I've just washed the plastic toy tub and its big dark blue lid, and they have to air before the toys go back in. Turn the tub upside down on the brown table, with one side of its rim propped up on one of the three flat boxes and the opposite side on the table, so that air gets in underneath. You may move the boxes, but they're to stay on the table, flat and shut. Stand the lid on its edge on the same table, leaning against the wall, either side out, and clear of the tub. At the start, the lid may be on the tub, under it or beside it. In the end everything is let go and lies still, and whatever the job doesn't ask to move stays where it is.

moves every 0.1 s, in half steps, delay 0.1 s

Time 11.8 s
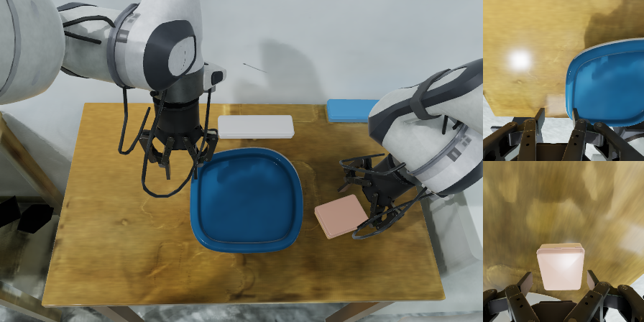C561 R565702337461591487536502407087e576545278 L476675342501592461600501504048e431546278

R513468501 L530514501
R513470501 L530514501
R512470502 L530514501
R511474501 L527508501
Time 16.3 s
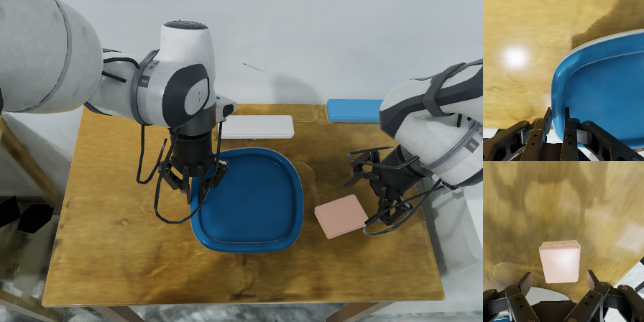C561 R567697337462591485535499406087e576543273 L482692337502591459600499505023e434550287

L498500499500500500478
L498500499500500500478
L498478499
L498456499
L496428500503506506490
L497404498507514511490
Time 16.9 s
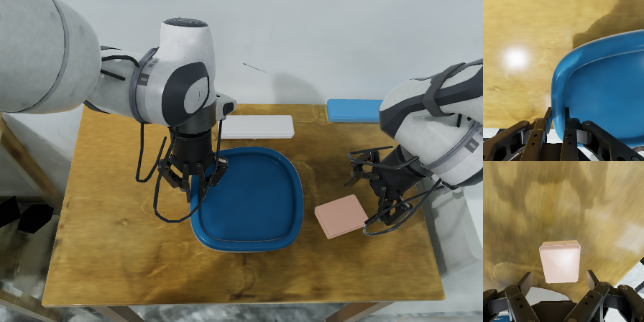C561 R567697337462591485535499406087e576543273 L482690338502592460600500504023e433549285

L495392504515524518490
L498388508521530524490
L501416505516520521490
L506448501509510512490
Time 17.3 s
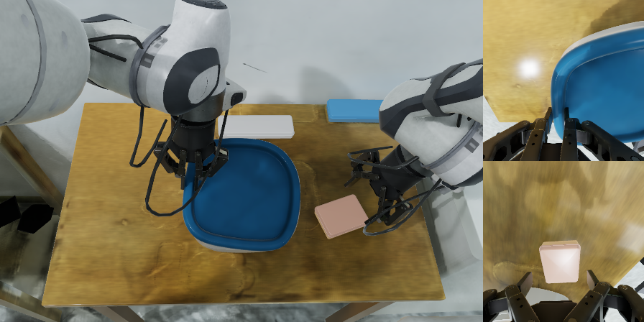C561 R567697337462591485535499406087e576543273 L480676339490595469599508492022e433546276

L504478500501502505490
L502496501
L500502500494498503490
L500500500495498501490
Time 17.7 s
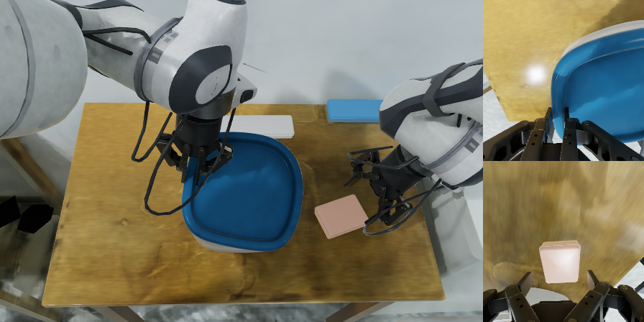C561 R567697337462591485535499406087e576543273 L480671339486595474599512489022e433544271

hold
L504500505
L506500506
L506500506
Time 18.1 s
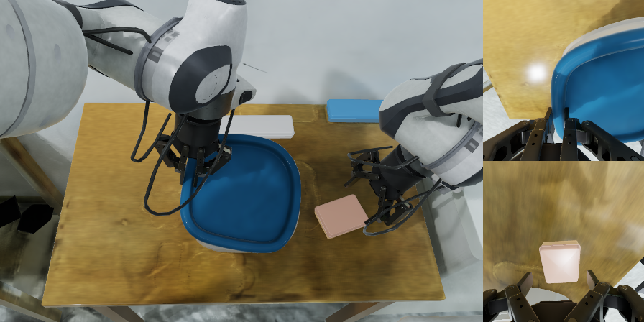C561 R567697337462591485535499406087e576543273 L480671338485595472599512489022e433544271

L504500505
hold
hold
hold
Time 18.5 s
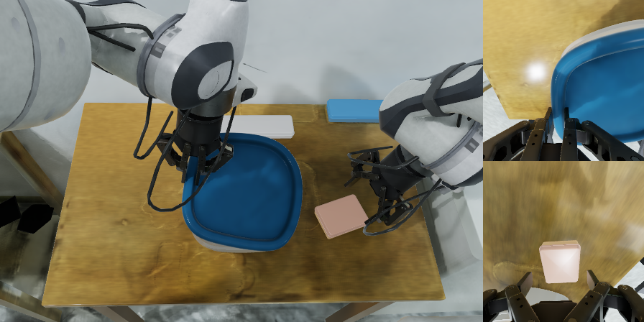C561 R567697337462591485535499406087e576543273 L480672339485595471599512489022e433545273

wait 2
L493472508507512508490
L487446518515522518490
L483424530521532524490
L483410534526536527490
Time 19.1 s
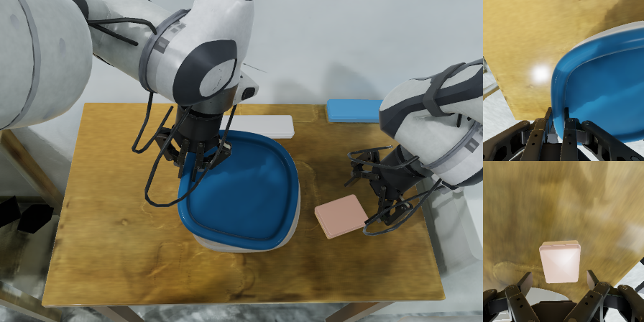C561 R567697337462591485535499406087e576543273 L478669341479594475597517484022e433545272

L479408536528538528490
L475410539528540528490
L471418543526540527490
L468424548526542527490
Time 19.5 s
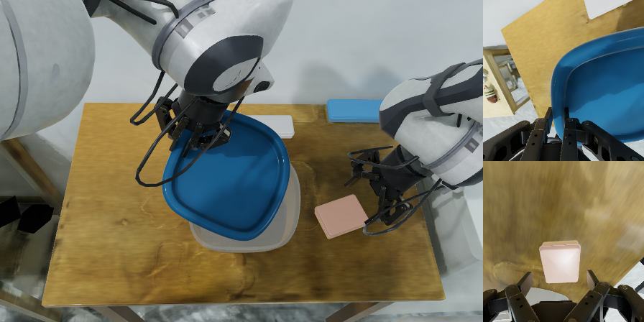C561 R567697337462591485535499406087e576543273 L475657349463592492589534470022e434543267

L468430553525544526490
L466434556525544526490
L466440556523544525490
L465444558523546525490
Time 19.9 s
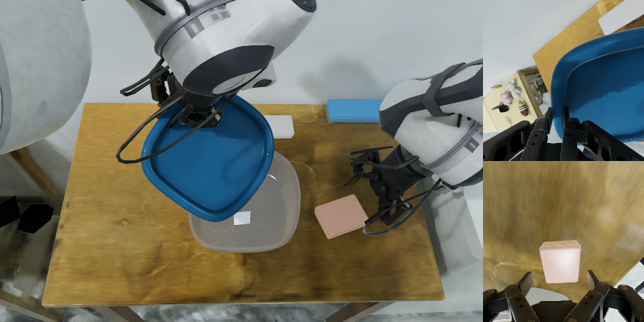C561 R567697337462591485535499406087e576543273 L469646359450586513577550460022e433543263

L464452560523546525490
L464460563523548525490
L461470565523548525490
L460476567523548525490
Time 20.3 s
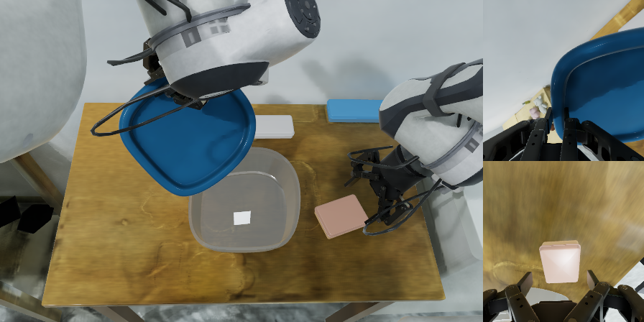C561 R567697337462591485535499406087e576543273 L464639370443575533560566454022e432542261

L456484569521548524490
L459488568521548524490
L460498567521548524490
L462504566521548524490
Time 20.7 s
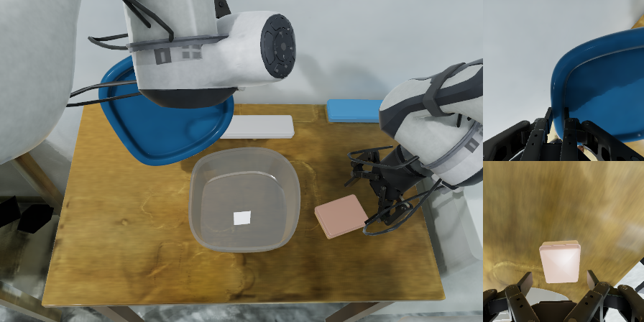C561 R567697337462591485535499406087e576543273 L458635384443561554540579453022e431542260

L467518562522546522490
L473530560520546521490
L479548557519544520490
L486564557519544520490
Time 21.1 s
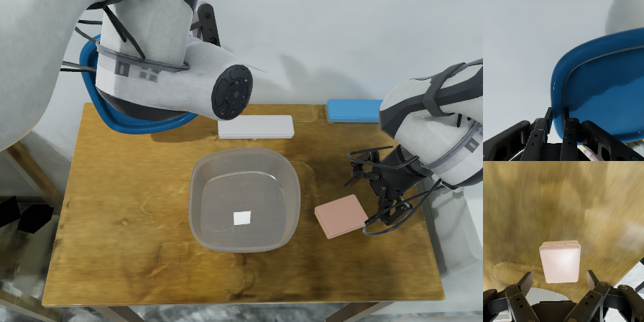C561 R567697337462591485535499406087e576543273 L451634396449544574517590459022e430542262

R492490507506486501500 L494586552511534513490
R483482509512472502500 L500602548505524507490
R483482509512474502500 L505584531496514502490
R481474510514468503500 L510574527496510500490
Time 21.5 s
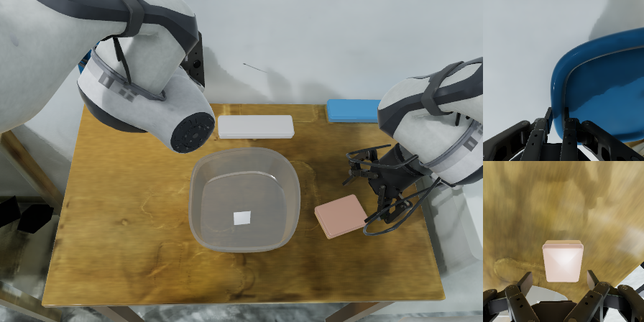C561 R566697338462591485541502409087e576543273 L447643405458532585504594466022e430544271

R478468510518462505500 L513564526496506500490
R475462511520454505490 L513556521498506499490
R471456511522452506490 L511556518
R467452509522450506485 L512556516496504500490
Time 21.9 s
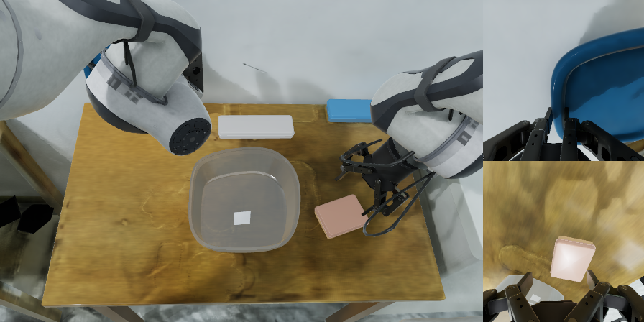C561 R563695341463592486557511418082e575543273 L447650410459532585503594466022e430547280

R468450507522448506494 L510554515494504499490
R469450505522448506489 L510542510496504500490
R471450506520448505494 L511532504497504498490
R472452505520448505489 L511524497497504498519
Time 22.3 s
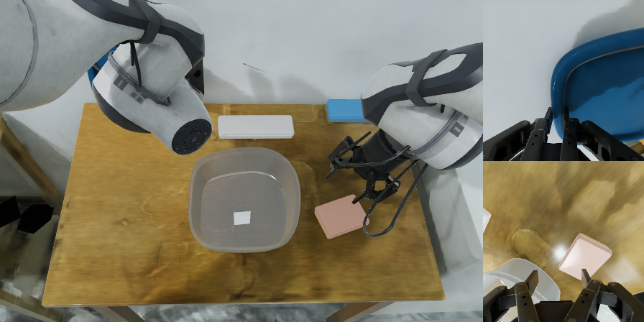C561 R558691345463592488574521437069e573543272 L447655412459532585503594466022e430549285

R472452505520448505494 L513518494497504498519
R472454505520448505489 L511516493496506500519
R475456504520448505493 L509516492496506500511
R474458506521448503488 L516508472496504500500
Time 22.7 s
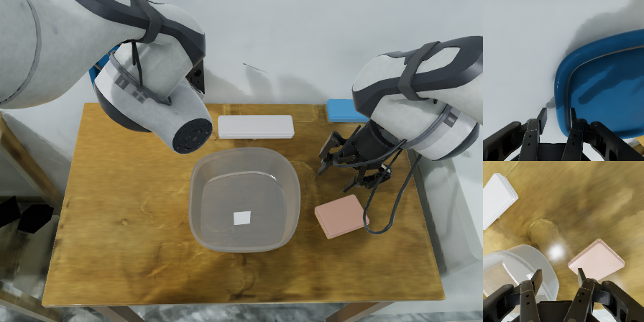C561 R553687348463592488586530459058e572542270 L447655413459532585503594466041e430549286

R474458506521448503494 L521498452495504497500
R472460505521448503489 L519476430485502498500
R472462505521448503494 L514456411473502499500
R482466499513462501494 L505452422477500501500
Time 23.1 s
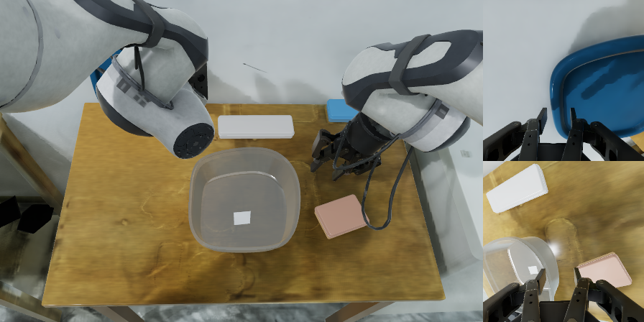C561 R547685351463592490592535485046e572542270 L450657410461535585503593462041e430548284

R485470498513464501500 L495436424474500501513
R486474497512466500500 L488442429472500500513
R486476497512466502500 L485452429468498500513
R491478495509474500500 L485464445475500500500
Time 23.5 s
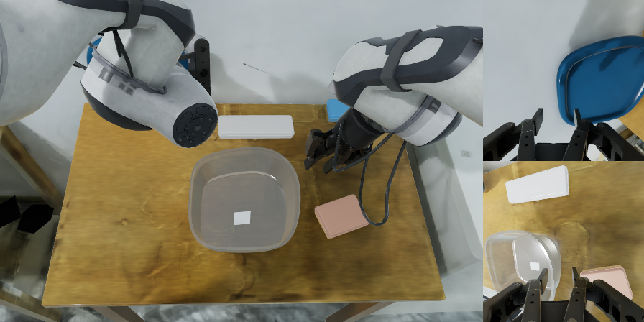C561 R544683353463592490593537504043e571542270 L451649403461545580502588452053e430544272

R493486496507480499500 L483468453479500500511
R493492496504482500500 L485476457479500500511
R493496496504484500500 L487480458479498500510
R492500498504486500500 L490480462480500498500
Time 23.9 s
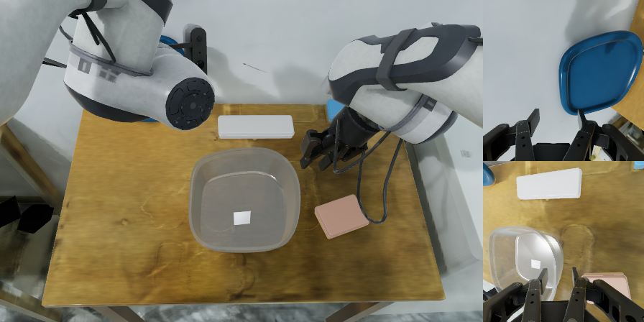C561 R542682353463592490592538514043e571542270 L450644399460552576502583444064e429542265

R494502499504486500500 L492478466483500497500
R493504501504488500500 L492480466485500498500
R493506505504488500500 L492480466485500498500
R492508507504490500500 L494480467485502498500
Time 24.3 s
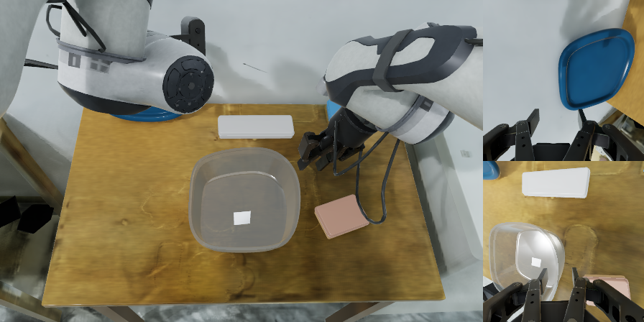C561 R540682353463592490590538520043e570542270 L450641397460557572502579439064e428542261

R494508506503492499500 L495486469488502498500
R497506505503494499500 L495490472492502498500
R500504504 L496494475495500497500
R501500505 L498498476495500497500
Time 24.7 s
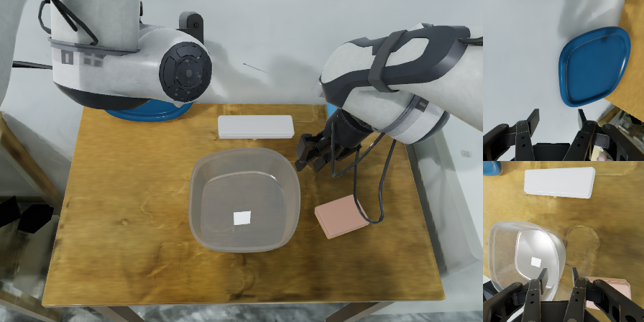C561 R539683353464593489590538523043e570543271 L449640396460559570502577436064e428541259

R501500505 L498498476495500497500
R501500505 L499498477495500497500
L498496478
L497494485
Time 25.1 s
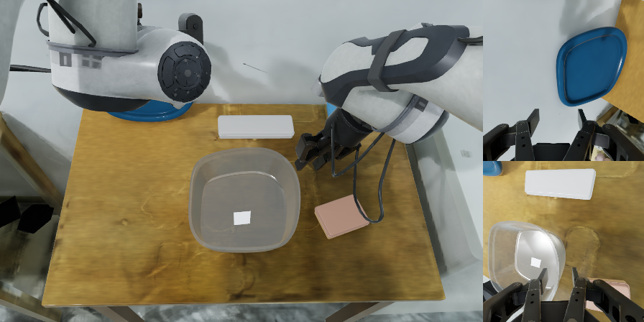C561 R539683354464593490589538524043e570543271 L449640394460560569503576435064e428541258

L498496492
hold
hold
L502504504
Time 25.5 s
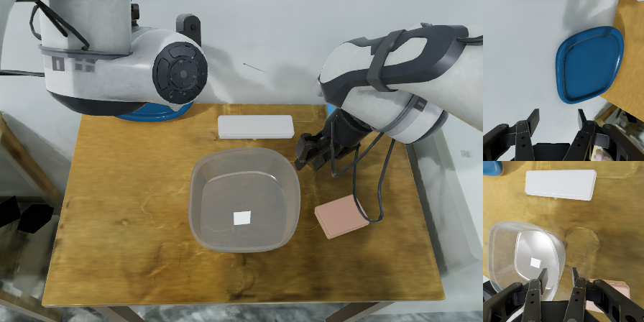C561 R539683354464593490589538524043e570543272 L448639392461561569503576435064e428541255

L502504504
L502504504
L502504504
L502504504
L502504504
L502504504
L502504504
R489522499500496500500 L502504504
R474544497500494500500 L502502504
R468556496 L502502504
R464562495 L502500504
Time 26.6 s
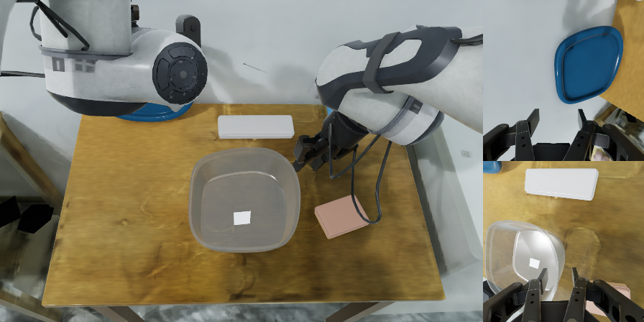C561 R538686354465593490589537526043e570543274 L448639392461561569503576435064e428541255

R467552497 L504498505
R470540499 L504498505
R476522502 L502498504
R480508502
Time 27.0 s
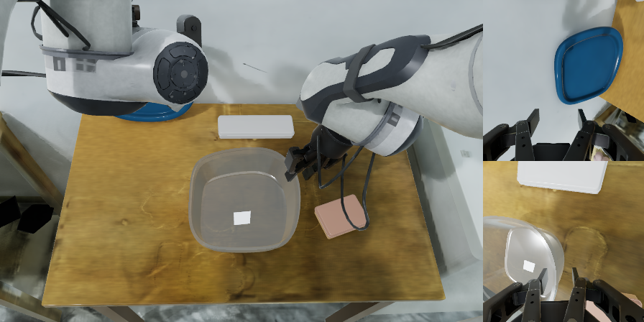C561 R536694353466593488589536528043e569545280 L449639392461561569503576435064e428541256

R483500502
R485496503
R486496501
R488498500
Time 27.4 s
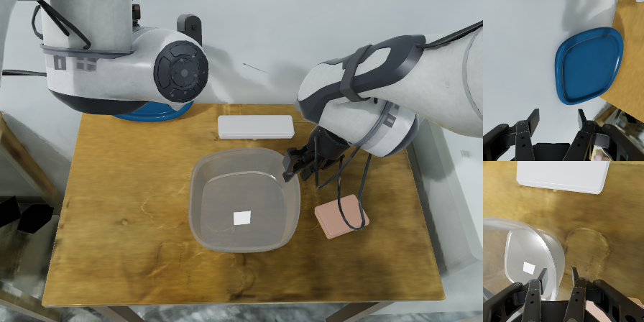C561 R534695353465593488589537527043e569546282 L449640393461561569503576435064e428541256

R494498499502500501495
R499500497500500500495
R504500498500500500460
R505500499500500500461
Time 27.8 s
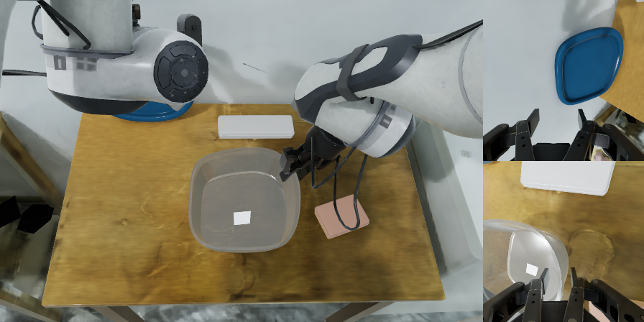C561 R533695353464593489589537527038e569546282 L449640393461561569503576435064e428541256

R504502498500500500462
R502502497500500500476
R500502496498500499486
R500502496498500499486
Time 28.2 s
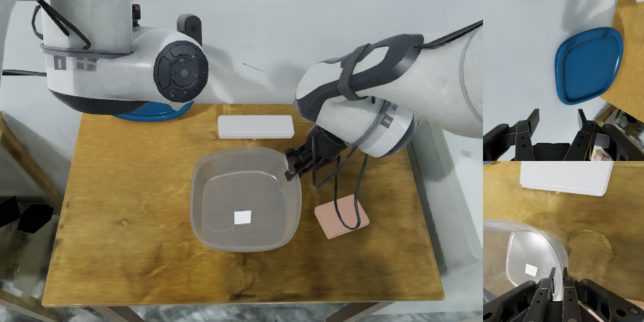C561 R533695354464593489589538527014e569546282 L449640393461561569503576435064e428541256

R500476496501500494486
R500450496502500488490
R502418497505500480490
R504388498508500474490
R510358494511498469490
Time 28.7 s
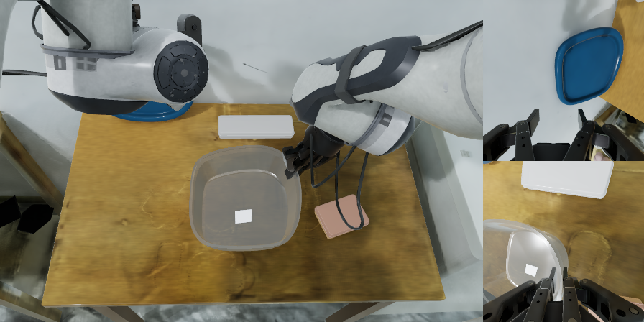C561 R533691354469594490590533529014e568545278 L449640393461561569503576435064e428541256

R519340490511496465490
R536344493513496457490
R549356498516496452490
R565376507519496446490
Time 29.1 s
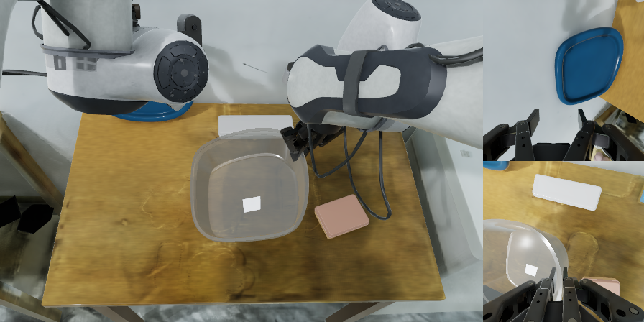C561 R534672355484599495593517534010e568541262 L449640393461561569503576435064e428541256

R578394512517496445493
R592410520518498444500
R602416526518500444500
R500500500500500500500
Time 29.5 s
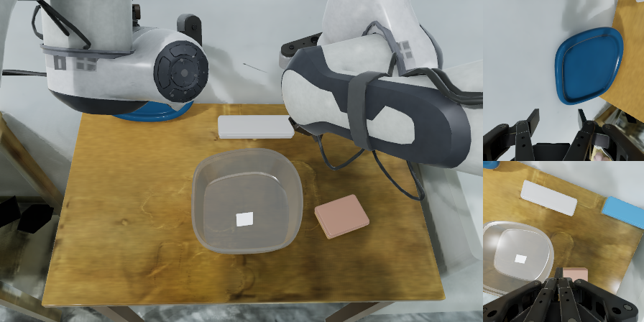C561 R541658357508600504591491540000e568541250 L449640393461561569503576435064e428541256

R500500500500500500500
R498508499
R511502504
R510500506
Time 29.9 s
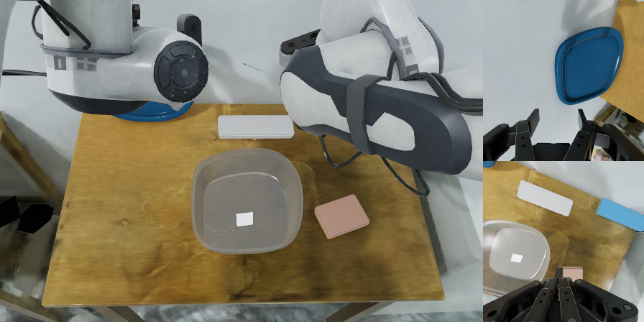C561 R541657357509600505591490540000e567541249 L449640393461561569503576435064e428541256

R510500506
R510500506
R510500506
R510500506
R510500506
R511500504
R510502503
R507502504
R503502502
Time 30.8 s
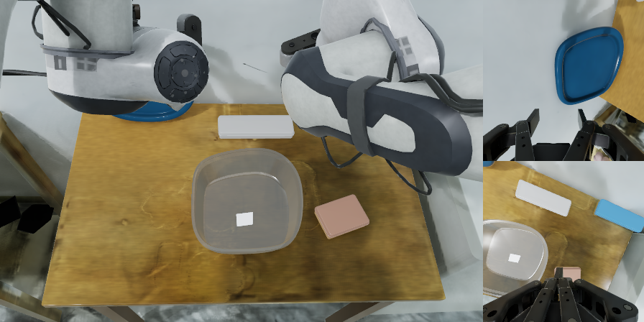C561 R542657358510599506591489541000e567541249 L449640393461561569503576435064e428541256

hold
hold
hold
hold
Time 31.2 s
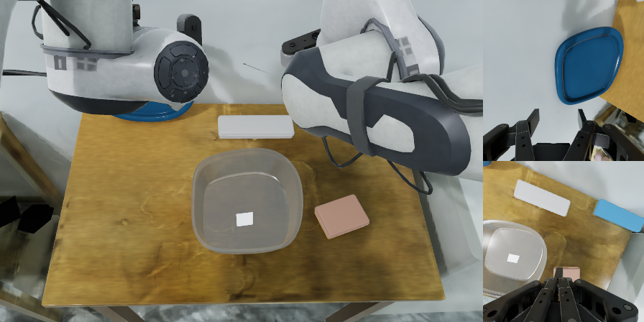C561 R543657358510599506591488541000e567541249 L449640393461561569503576435064e428541256

hold
hold
R498524496495504513514
R495550493490506526508
